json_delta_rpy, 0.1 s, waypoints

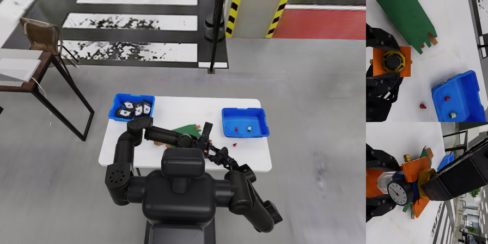R 378 -133 70, 60 73 -32, 77 -64 1, 44. L 375 -135 165, 47 -15 -87, -29 -96 1, 47. Camera -150 -28 1323, 50 3 -86, 5 -100 -1

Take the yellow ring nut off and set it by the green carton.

{"right": {"position": {"x": 1.4, "y": 0.5, "z": 1.3}, "rotation": {"roll": 0.8, "pitch": -0.5, "yaw": -0.1}, "grip": 0.00}, "left": {"position": {"x": -0.1, "y": 0.3, "z": -1.0}, "rotation": {"roll": 0.3, "pitch": -0.1, "yaw": 0.6}, "grip": 0.04}}
